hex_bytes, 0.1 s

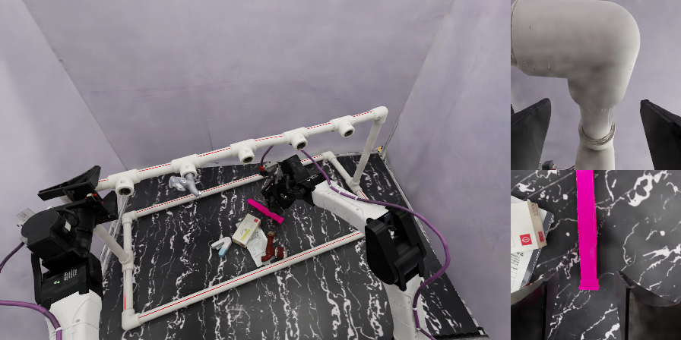R 49 754 519, -52 75 41, 64 3 77, 52. L -381 465 386, -31 6 95, -4 -100 5, 84. Camera 844, -2 74 67, 100 3 0

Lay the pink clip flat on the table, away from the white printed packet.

8008008008078077FB6D98057FB8018027EE801143
